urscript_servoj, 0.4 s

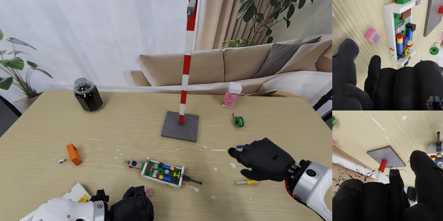R joints -128 -41 103 -131 -63 -17 14, 347 -226 187, 7 39 -92, -95 -25 -18, 30, tips 8 -129 203, 18 -159 194, -4 -128 129, 4 -129 100, 23 -132 101. L joints 105 -44 -60 -117 140 -28 25, 274 80 56, 35 5 -94, 20 -98 2, 30, tips -17 140 196, -4 172 188, -21 139 96, -6 135 87, 10 128 81. Camera 161 -12 621, 68 1 -74, 0 -100 -1
servoj([-2.2368, -0.7176, 1.7926, -2.2900, -1.1046, -0.2928, 0.2457]) # right
rq_move(177) # right
set_thumb([0.008, -0.129, 0.203]) # right
set_index([0.018, -0.159, 0.194]) # right
set_middle([-0.004, -0.128, 0.129]) # right
set_ring([0.004, -0.129, 0.100]) # right
set_little([0.023, -0.132, 0.101]) # right
servoj([1.8327, -0.7727, -1.0444, -2.0400, 2.4500, -0.4807, 0.4325]) # left
rq_move(173) # left
set_thumb([-0.017, 0.140, 0.196]) # left
set_index([-0.004, 0.172, 0.188]) # left
set_middle([-0.021, 0.139, 0.096]) # left
set_ring([-0.006, 0.135, 0.087]) # left
set_little([0.010, 0.128, 0.081]) # left

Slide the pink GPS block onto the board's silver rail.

servoj([-2.2958, -0.7262, 1.8743, -2.3006, -1.0815, -0.3268, 0.2197]) # right
rq_move(166) # right
set_thumb([0.009, -0.130, 0.203]) # right
servoj([1.8087, -0.7804, -1.0113, -2.0308, 2.4864, -0.4874, 0.4353]) # left
rq_move(174) # left
